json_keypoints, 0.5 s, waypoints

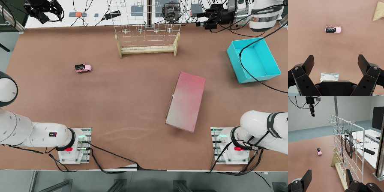R 602 -263 409, 19 94 -28, 97 -23 -10, 70. L 564 509 465, -2 2 -100, 12 -99 -2, 89. Camera -60 15 1033, 33 3 -94, -1 -100 -4
{"right": {"points": [578.6, -375.9, 443.2, 558.6, -252.9, 413.8, 645.2, -273.7, 404.4]}, "left": {"points": [566.8, 506.4, 585.4, 570.6, 454.9, 464.2, 557.1, 562.7, 466.8]}}

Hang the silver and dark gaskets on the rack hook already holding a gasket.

{"right": {"points": [570.9, -380.5, 441.0, 548.1, -257.6, 412.6, 635.2, -277.1, 400.9]}}
